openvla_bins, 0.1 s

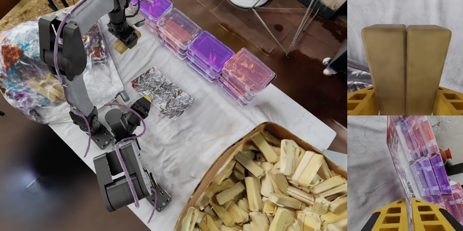R -107 -65 852, 41 -76 51, 50 -29 -82, 2. L -194 -301 885, -1 27 96, 74 65 -18, 49. Camera 893, 0 -26 -96

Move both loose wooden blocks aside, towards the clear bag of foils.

128 129 133 127 128 127 0 128 128 128 128 128 128 107
